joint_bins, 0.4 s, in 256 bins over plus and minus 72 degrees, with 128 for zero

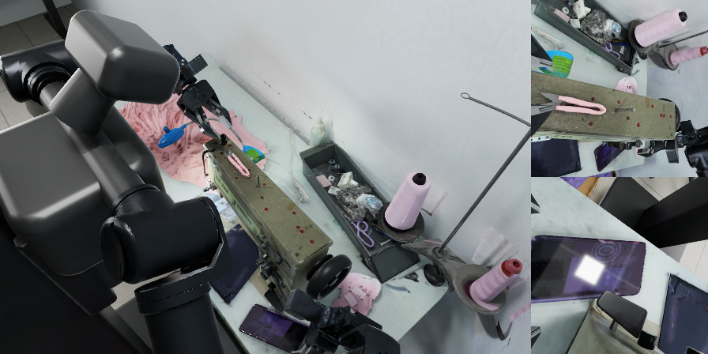R joints 27 -53 1 -94 20 -33 76, 190 -348 54, -24 42 -88, 88 48 0, 96. L joints 5 40 -6 -157 -3 64 -72, 294 104 325, 19 -74 -64, -98 -16 -10, 37. Camera -43 -500 1012, 38 48 -79, 78 -62 0

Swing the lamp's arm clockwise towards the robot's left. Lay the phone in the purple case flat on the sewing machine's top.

128 128 128 128 128 128 128 233 141 126 151 131 129 126 122 90
